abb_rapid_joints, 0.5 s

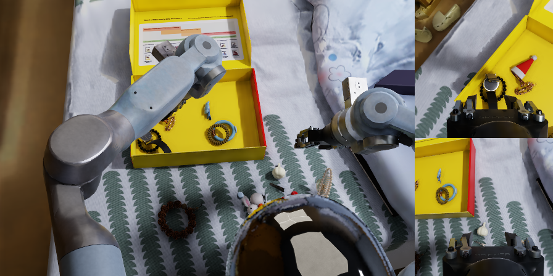R joints 12 13 -51 122 150 -27 62, 420 -252 179, 31 15 -94, -18 -96 -22, 57. L joints -26 -87 75 -51 -166 10 -86, 608 71 109, 11 36 -93, 48 -83 -27, 50. Camera -41 104 1223, 46 -12 -88, -25 -97 0
T_ROB_R: MoveAbsJ [12.0,13.1,-50.8,122.1,149.6,-27.3,61.5], vmax, fine, tool0;
T_ROB_R: g_MoveTo 57.5;
T_ROB_L: MoveAbsJ [-26.0,-87.3,75.3,-50.9,-165.9,9.7,-86.5], vmax, fine, tool0;
T_ROB_L: g_MoveTo 50.2;

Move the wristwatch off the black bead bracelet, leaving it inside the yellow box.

T_ROB_R: g_MoveTo 58.2;
T_ROB_L: MoveAbsJ [-23.6,-88.2,71.9,-47.4,-162.1,12.0,-87.1], vmax, fine, tool0;
T_ROB_L: g_MoveTo 50.7;
